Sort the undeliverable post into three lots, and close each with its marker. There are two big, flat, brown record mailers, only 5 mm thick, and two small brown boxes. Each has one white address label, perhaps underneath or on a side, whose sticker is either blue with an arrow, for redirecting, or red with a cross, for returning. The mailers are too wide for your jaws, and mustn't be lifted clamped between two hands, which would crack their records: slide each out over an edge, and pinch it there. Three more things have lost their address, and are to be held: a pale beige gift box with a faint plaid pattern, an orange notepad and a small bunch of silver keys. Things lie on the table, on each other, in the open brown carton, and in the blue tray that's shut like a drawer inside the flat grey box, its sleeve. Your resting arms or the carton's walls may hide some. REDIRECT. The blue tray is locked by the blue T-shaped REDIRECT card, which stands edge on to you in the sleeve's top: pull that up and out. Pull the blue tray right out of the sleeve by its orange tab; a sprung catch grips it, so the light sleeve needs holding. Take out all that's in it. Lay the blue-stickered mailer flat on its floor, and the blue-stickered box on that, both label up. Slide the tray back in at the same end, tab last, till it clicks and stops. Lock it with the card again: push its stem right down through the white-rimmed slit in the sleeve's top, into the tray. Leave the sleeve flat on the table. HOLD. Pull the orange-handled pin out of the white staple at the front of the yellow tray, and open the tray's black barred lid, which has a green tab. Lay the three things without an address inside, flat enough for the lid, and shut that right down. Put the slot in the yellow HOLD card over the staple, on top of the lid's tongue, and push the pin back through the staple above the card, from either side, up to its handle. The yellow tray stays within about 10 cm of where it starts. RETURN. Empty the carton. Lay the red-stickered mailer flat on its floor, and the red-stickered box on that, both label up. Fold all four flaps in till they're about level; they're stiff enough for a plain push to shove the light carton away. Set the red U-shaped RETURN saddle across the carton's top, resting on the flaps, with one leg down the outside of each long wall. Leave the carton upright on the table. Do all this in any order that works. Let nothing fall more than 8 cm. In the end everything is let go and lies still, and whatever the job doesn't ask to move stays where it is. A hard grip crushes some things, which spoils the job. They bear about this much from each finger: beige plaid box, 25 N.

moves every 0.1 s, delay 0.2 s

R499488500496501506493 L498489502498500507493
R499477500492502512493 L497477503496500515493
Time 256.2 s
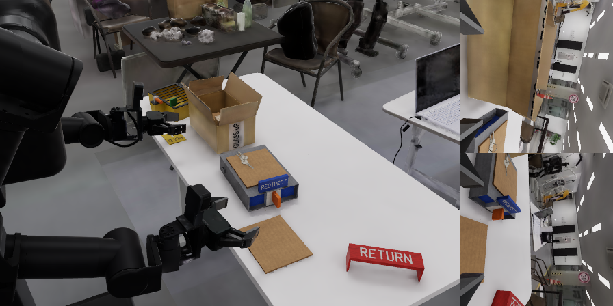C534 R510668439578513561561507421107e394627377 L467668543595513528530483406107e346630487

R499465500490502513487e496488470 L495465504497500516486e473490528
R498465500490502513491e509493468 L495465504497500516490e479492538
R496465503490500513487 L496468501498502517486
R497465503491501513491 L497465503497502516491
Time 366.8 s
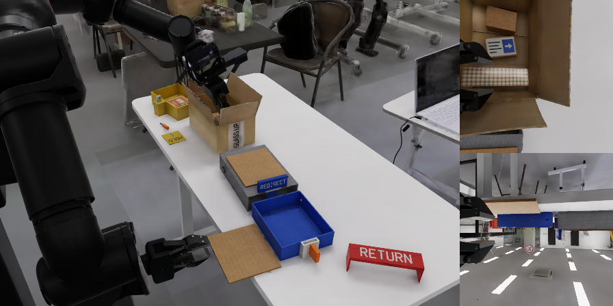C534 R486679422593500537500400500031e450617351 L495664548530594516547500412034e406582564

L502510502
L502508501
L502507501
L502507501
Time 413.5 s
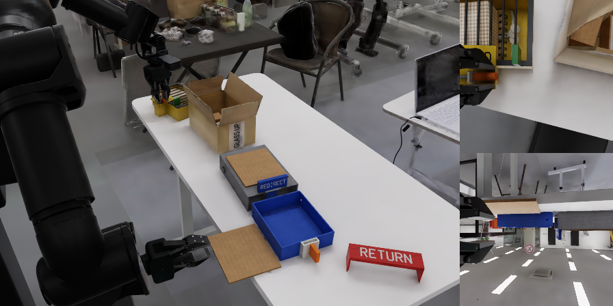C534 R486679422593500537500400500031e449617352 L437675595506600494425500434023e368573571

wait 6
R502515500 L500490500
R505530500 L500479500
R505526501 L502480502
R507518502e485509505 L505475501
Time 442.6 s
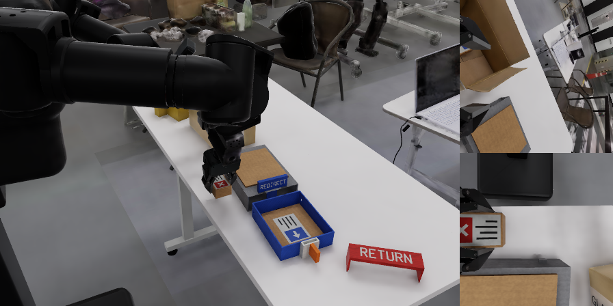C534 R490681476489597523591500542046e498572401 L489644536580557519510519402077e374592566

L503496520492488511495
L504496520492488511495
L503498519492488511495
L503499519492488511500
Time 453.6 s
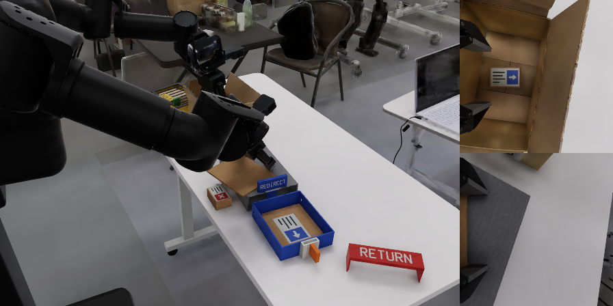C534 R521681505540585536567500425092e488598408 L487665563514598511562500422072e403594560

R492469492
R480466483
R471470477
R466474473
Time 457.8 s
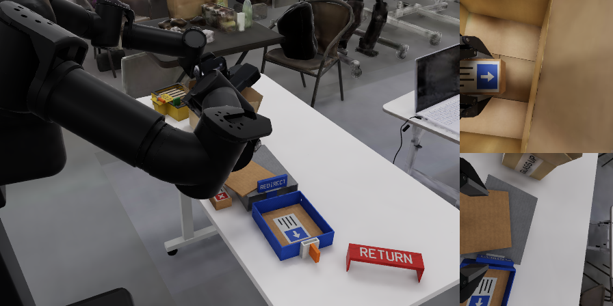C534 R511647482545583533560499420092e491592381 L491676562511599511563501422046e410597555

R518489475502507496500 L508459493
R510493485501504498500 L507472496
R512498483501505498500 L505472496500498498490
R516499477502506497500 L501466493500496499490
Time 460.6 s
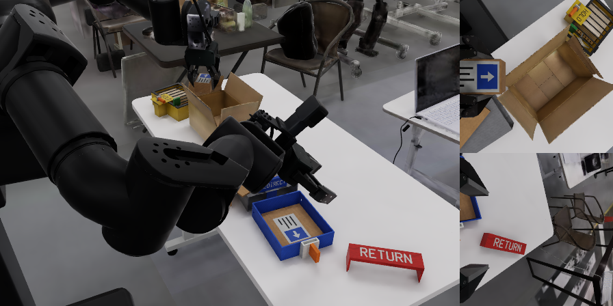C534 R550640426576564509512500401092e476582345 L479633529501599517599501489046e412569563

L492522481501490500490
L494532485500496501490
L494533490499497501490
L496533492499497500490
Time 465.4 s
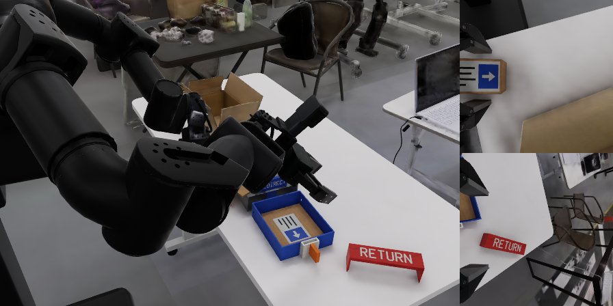C534 R550640426576564509512500401092e476582345 L474690515498599516599500517068e418604544

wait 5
R490500512499494501500 L500489498
R479500523498487501500 L500478496
R478499525499487501500 L503477497
R478500524499487501496 L501479500500501496500
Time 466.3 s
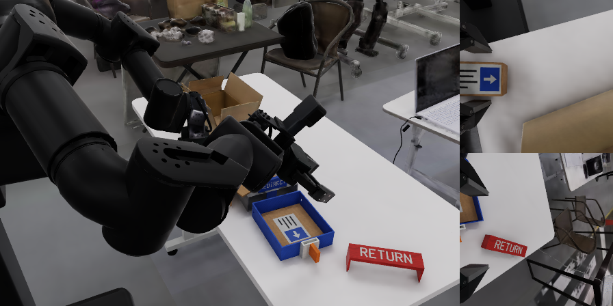C534 R546640431575565515521499402092e476581345 L473686514496599515599501517068e418602545

R477499527499485501500 L499479501499502494500
R478499524499487501500 L498482501499503494500
R479499524499488501500 L498488503498504491500
R476499527499486501500 L497493504496505488500
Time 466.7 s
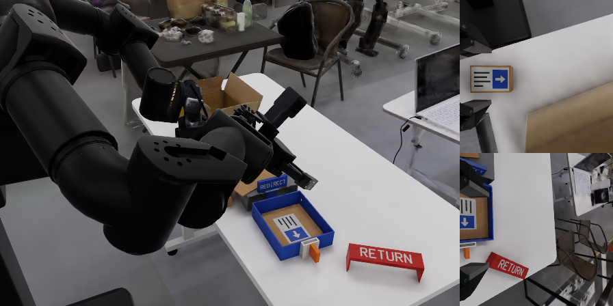C534 R538640440570566527538497408088e477581345 L473678514502599514599495515068e415599550

R478499525499487501500 L494497504496505490500
R478499525499487501494 L493497503497505490495
R476499528499485501494 L494497504496506487495
R478498525499487501495 L492498504496505489500
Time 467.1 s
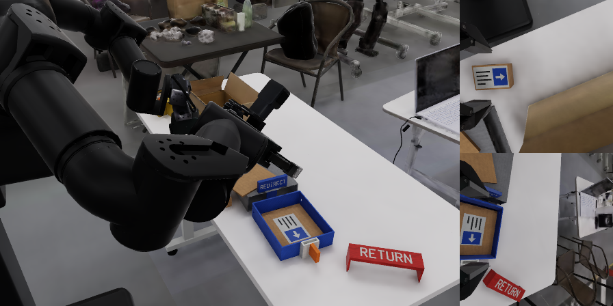C534 R530641448564568536552497415088e478582347 L472676515517598510598482508068e407599555

R478498524499487501500e504508508 L491498505497504490495
R475499527499485501500e504509510 L494496504496505488500
R478499525500487501500 L492498505496504490500
R479498524499487501495 L492498505497504491493
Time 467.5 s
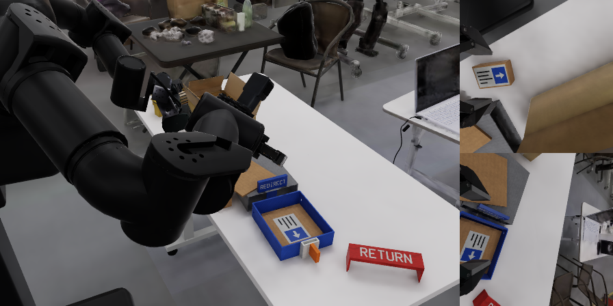C534 R520641459553570548570496429082e480584351 L470674517538593502593462501061e393598561

R477498527499486500495 L493497504496506489494
R479498525499487500500 L493498505497505490495
R478499524499487501500 L491499507497504490493
R477499526499486501500 L493497504496505488493
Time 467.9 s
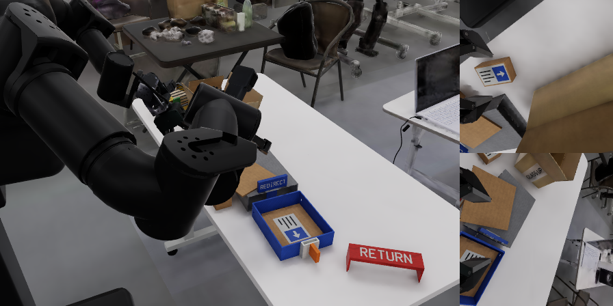C534 R512641468543571555581496441078e483586355 L468673518549587495587450497056e382595564

R479499523499487501500 L492498507497504490495
R479499523499487501500 L492498506497505490493
R478499526499486500500 L492498507497505488494
R479499524499488500500 L492499508498504490500
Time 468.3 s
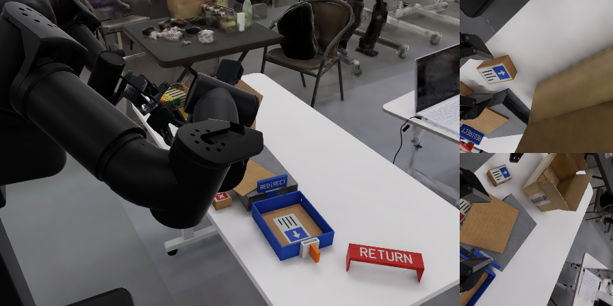C534 R502641478529573562592497460078e487587363 L466672519564575485575435494048e371590567

R479500523499487501494e506507523 L491500506497505491495
R477501526498485501494e507507526 L493498506496506488500
R482500522499488501500 L492500508498504491500
R483507521499489500500 L491500507498504491495
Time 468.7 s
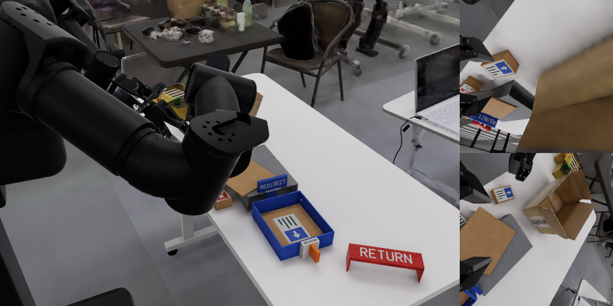C534 R492642488516575564598498479073e490589372 L464670521575562476562422492042e364586567

R481517521499488500500 L492498505496506487500
R482515517499490501500 L491501507498505491500
R487521512499493501500 L491501508498504493500
R490528512499494500500 L493497506497504490500
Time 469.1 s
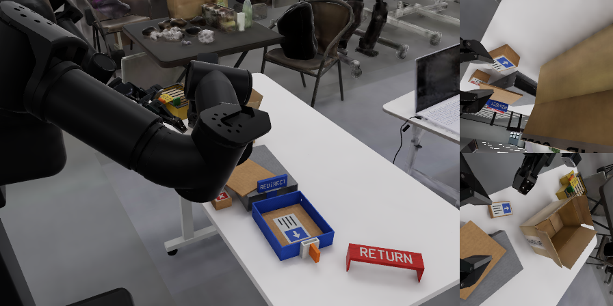C534 R486645495506575566600498493072e491591379 L462669523581550469550414492038e361584568

R486534511498494501500 L491499508498504490500
R490522507499496501500 L493501504499503494500
R491523506499496501500 L495501504499503495500
R491529509499495501500 L496499502497505491500
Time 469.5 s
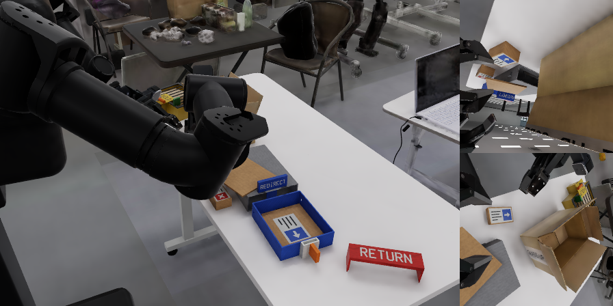C534 R481656500499576565600499502072e490595385 L459667525585537462537407492038e360584567

R487536510499494501500e492518514 L495500504497505490500
R491525506499496501500e493514509 L495502502498503494500
R491522505499497501500 L496501501499503495500
R493521507500496500500 L497499500498503494500
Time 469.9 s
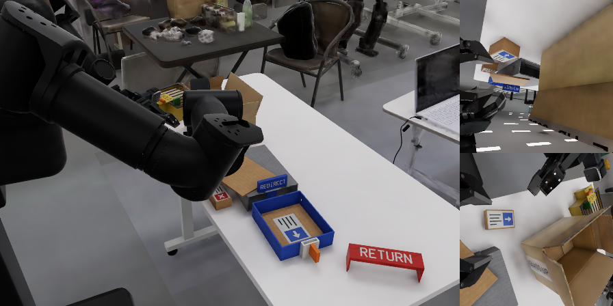C534 R478667504494577564600500509072e488599389 L458667527586525456525403494038e361585567

R491522505499496501500 L497500502498503494500
R494518504 L496501500499503495500
R495513504500498500500 L497501500499502497500
R495511503 L498501499499501498500
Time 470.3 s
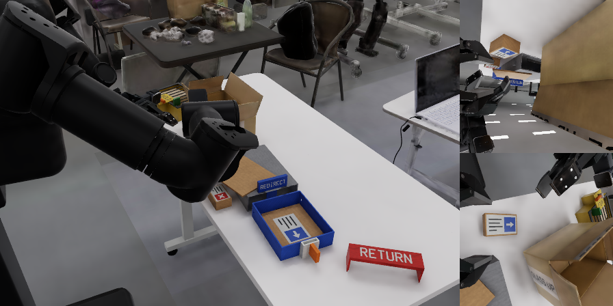C534 R477674506492577564599499513072e487602393 L457666528586516452516401495038e362587567

R496509502499498501500 L498500500499501497500
R496508502 L498500499499502497500
R498504502 L496500501498503494500
L495498502497505491500
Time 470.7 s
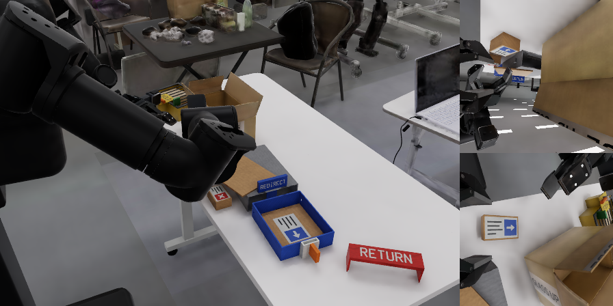C534 R475678507490577563599500516072e486604394 L456666528586512450512401496038e363588566

L494500503497506490500
L497501502498503494500e501510496
L499502500e497506497
hold
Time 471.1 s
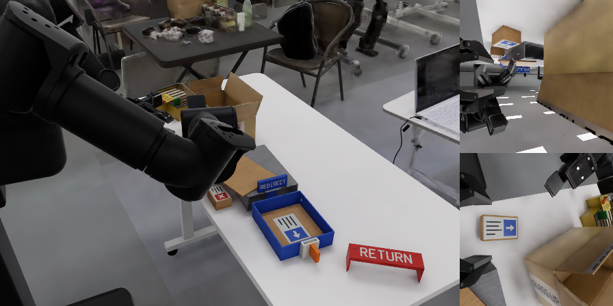C534 R475678507490577563599500516072e486604395 L454665529583500445500400500038e365591566

hold
hold
hold
R498509508
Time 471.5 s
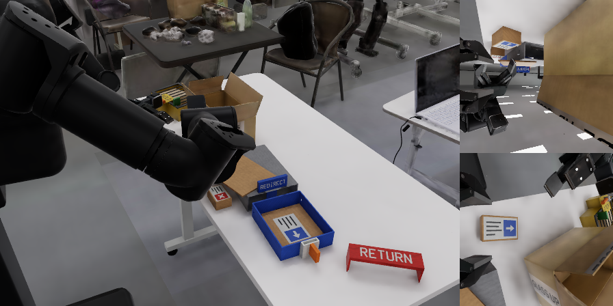C534 R475678507490577563599500516072e485604396 L454665529583500445500400500038e364592565

R496516514
R494514511
R496512508
R498511509
R497511509
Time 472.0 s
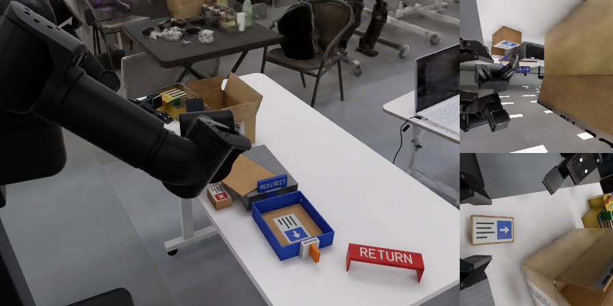C534 R474684512490577563599500516072e483606400 L454665529583500445500400500038e364592565

R498509507500499500500
R499506505
R500505504
R499505504
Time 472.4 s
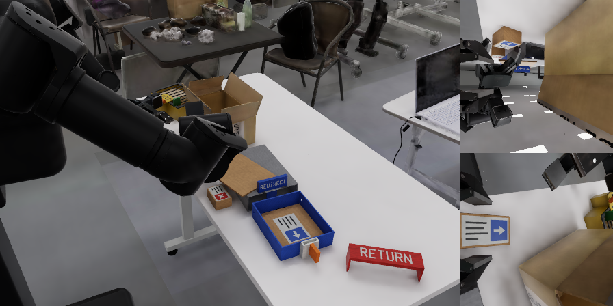C534 R473687515489577563599500517072e482608404 L454665529583500445500400500038e364592565

R499506504
R499506505
R500504504
R499502501500500500460
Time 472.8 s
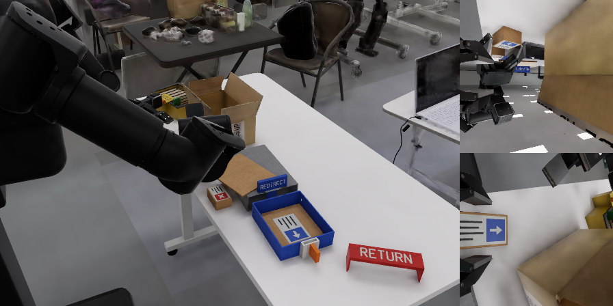C534 R473689516489577563599500517072e481609406 L454665529583500445500400500038e364592565

R500500500500500500460
R500500500500500500468
R500500500500500499484
R500500500500500499484
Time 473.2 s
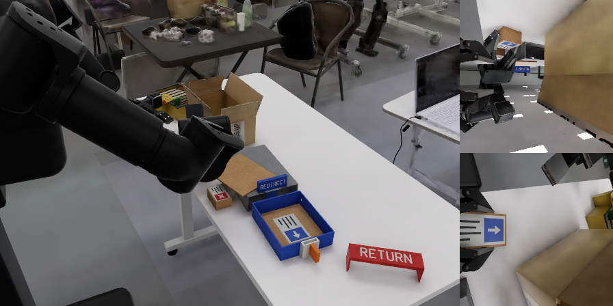C534 R472690517489577563599500517046e480609407 L454665529583500445500400500038e364592565

R500500500500500500484
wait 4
R500488500
R500477500
R510460495
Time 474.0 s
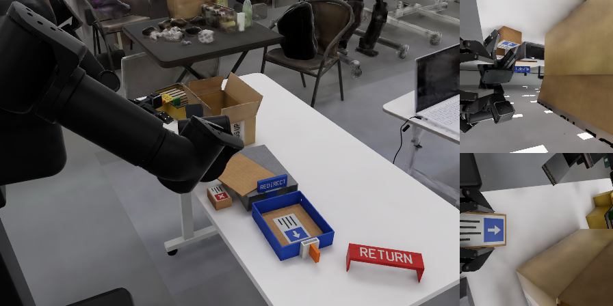C534 R471689516488578562599501517046e482608405 L454665529583500445500400500038e364592565

R517452488502499499490
R524449483
R524450480501498499490
R525462479
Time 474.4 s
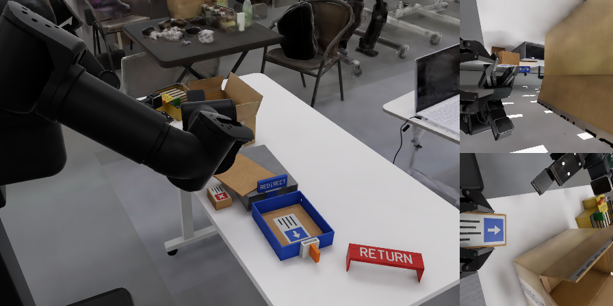C534 R476673512488577563598501518046e487602399 L454665529583500445500400500038e364592565

R526473479501498499490e507486475
R522482480e503491478
R523488479501499500490
R524494476500498499490
